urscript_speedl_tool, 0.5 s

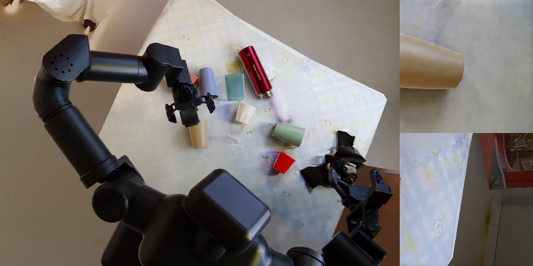R 482 1156 -11, 15 59 79, 98 3 -21, 82. L -18 1248 130, 16 90 -40, -96 5 -26, 82. Camera 1366, 0 100 7, 100 0 0

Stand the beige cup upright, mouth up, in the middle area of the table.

speedl(in_tool([0.000, 0.000, 0.000, 0.00, 0.00, 0.00]), a=5) # right
rq_move(2) # right
speedl(in_tool([-0.006, -0.009, 0.045, -0.14, 0.08, 0.19]), a=5) # left
rq_move(0) # left
